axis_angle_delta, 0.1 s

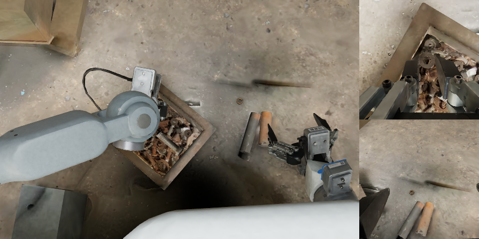R 311 -213 231, 81 13 -57, 16 -99 1, 101. L 392 91 111, 32 -8 -94, -23 -97 0, 19. Camera 106 40 1189, 22 -1 -98, -6 -100 0

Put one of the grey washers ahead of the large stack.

left position: 1.6 5.2 1.8; rotation: -0.55 -0.81 -0.20 0.7; gripper: 1.5
